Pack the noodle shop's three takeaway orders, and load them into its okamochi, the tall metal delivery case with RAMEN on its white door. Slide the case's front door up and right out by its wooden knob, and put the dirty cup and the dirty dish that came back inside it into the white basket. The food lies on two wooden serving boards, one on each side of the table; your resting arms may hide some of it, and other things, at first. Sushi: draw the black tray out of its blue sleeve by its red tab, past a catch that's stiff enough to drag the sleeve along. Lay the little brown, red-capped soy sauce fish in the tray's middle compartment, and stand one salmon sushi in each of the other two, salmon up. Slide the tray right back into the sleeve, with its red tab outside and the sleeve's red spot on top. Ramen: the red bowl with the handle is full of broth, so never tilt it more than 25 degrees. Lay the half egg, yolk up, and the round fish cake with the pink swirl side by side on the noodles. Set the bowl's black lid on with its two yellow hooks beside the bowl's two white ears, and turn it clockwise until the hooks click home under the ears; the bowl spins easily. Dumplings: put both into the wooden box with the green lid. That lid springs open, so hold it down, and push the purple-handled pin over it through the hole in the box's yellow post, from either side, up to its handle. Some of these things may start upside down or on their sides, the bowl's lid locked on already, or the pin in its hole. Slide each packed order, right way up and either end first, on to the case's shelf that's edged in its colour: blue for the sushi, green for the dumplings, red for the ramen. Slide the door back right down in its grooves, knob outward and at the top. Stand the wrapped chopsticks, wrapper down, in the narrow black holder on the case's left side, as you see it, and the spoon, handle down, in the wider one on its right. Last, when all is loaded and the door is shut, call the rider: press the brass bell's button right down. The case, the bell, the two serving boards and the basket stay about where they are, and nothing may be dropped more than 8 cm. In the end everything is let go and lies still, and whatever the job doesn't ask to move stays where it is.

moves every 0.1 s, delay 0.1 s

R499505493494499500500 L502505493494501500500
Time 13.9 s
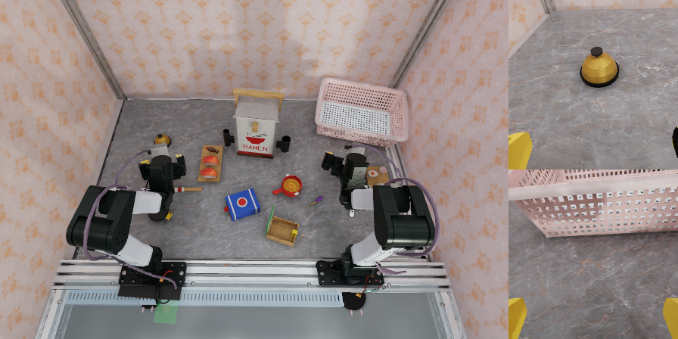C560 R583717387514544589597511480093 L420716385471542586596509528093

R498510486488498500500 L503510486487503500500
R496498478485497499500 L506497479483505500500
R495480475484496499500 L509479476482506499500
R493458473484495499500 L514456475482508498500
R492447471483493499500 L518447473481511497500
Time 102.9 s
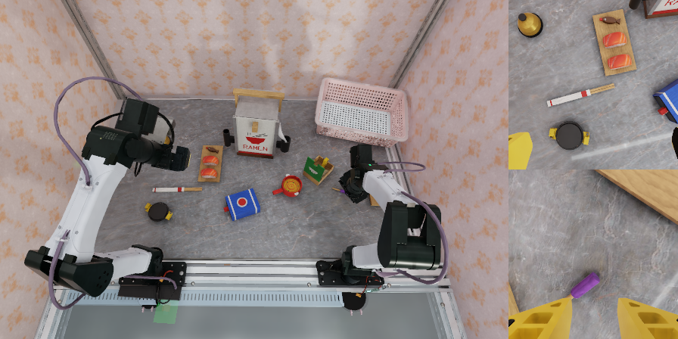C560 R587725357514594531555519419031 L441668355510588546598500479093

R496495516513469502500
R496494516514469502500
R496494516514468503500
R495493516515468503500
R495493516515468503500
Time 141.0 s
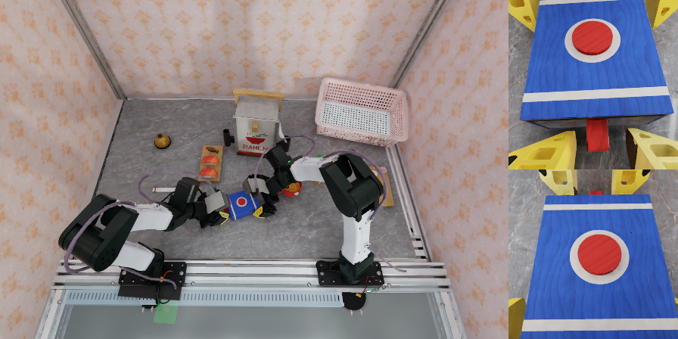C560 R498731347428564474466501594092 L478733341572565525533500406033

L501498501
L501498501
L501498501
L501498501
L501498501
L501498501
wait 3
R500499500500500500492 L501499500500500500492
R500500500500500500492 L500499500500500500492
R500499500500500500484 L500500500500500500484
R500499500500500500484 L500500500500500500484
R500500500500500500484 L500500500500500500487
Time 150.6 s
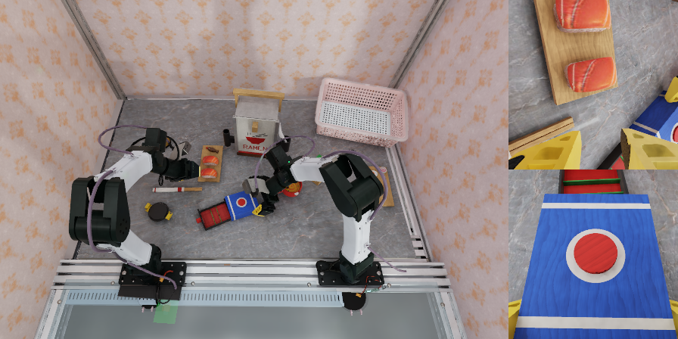C560 R498731348427564474466500594078 L452717370556580521582444495026

L498509522478478503500
L497510520478478503500
L498511519478478503500
L498512518477478503500
L499512518477478503500
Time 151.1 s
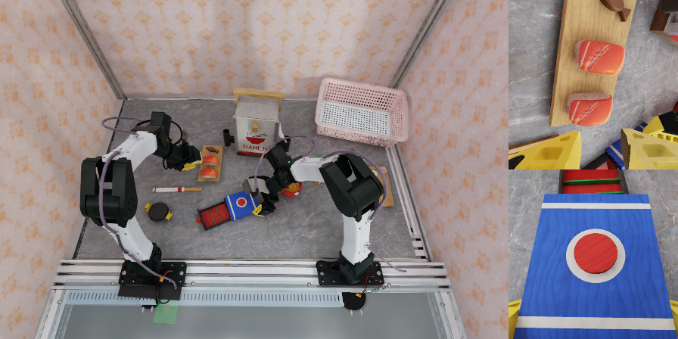C560 R498731348427564474466500594078 L453716381554583515578444527026

L498512518477478504500
L498512518476478504500
L497513518476478504500
L497514516475478504500
L497514514475478503500
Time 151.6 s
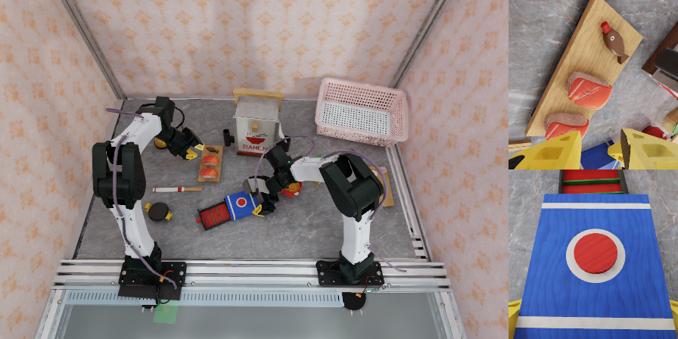C560 R498731348427564474466500594078 L453714392553585509567452557026

L497514513474478503500
L497514513474478503500
L497514512473478503500
L498514511472478503500
L501518508474481503500
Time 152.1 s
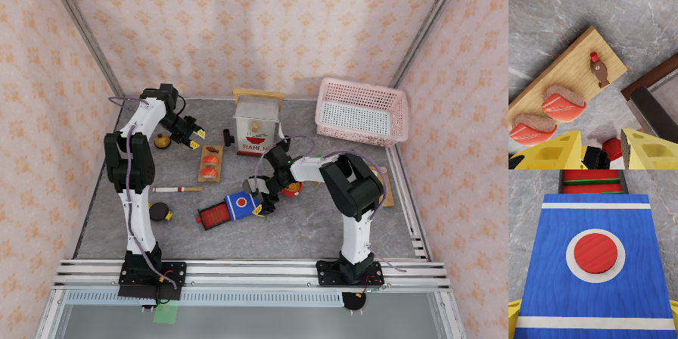C560 R498731348427564474466500594078 L454713403552585503550467580026

L503522505476484504500
L505524500477488504500
L504522496481491504500
L503523493485494504500
L504524490487497504500
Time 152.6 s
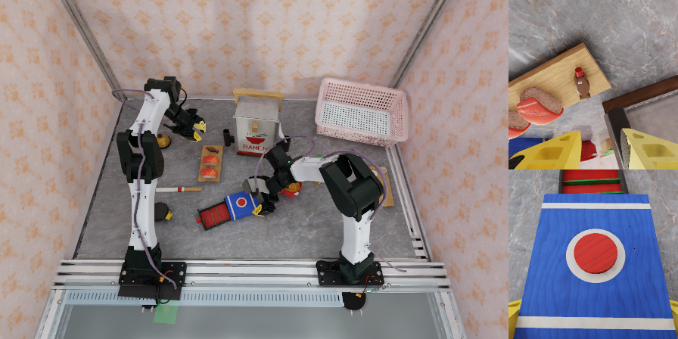C560 R498731348427564474466500594078 L454714408552585496538481591026

L505525494490499504500
L506527497492500504500
L506528496492500504500
L506527496492500504500
L504524496493500504500
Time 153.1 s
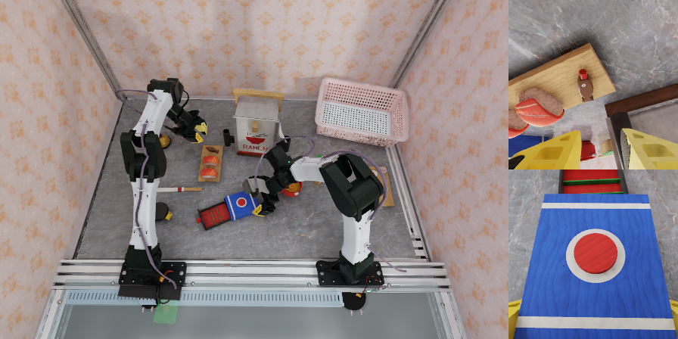C560 R498731348427564474466500594078 L455717408552585494538484591026

L503522495493500504500
L502521494493500504500
L502520494493500504500
L502521494493500504500
L502521494493500504500
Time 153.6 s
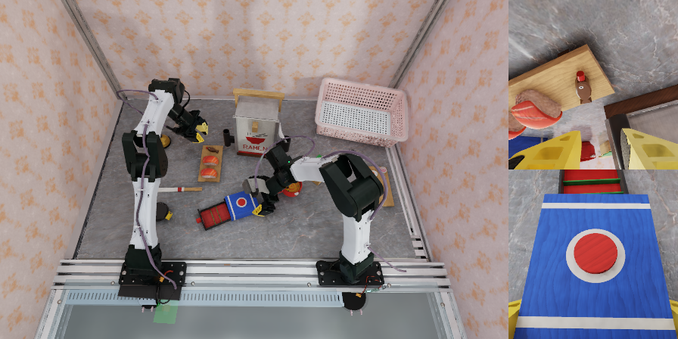C560 R498731348427564474466500594078 L456717408552585493538485591026

L501519494494500504500
L499512497497499504500
L497504499499499503500
L497501500
L498501500
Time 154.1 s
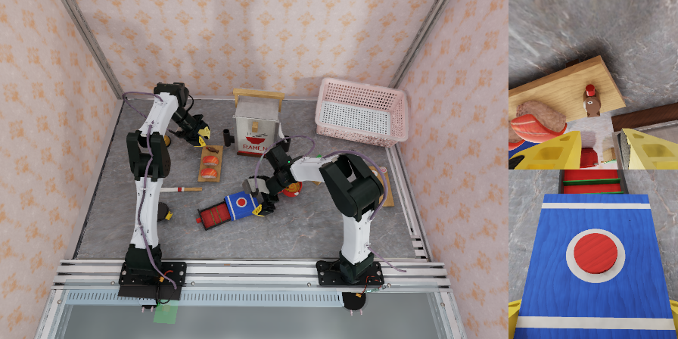C560 R498731348427564474466500594078 L456722407549587489538491592026

hold
hold
hold
L502505497497500501500
L505509496494499502500
